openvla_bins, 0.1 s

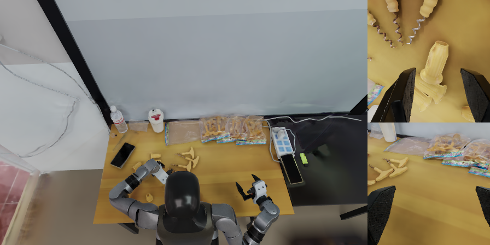R 282 265 987, -40 -57 72, 91 -34 23, 82. L -128 262 1152, 12 33 94, -71 68 -15, 45. Camera 1152, -2 -57 -82

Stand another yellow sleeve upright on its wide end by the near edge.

128 128 128 128 128 128 255 128 128 129 128 124 137 143
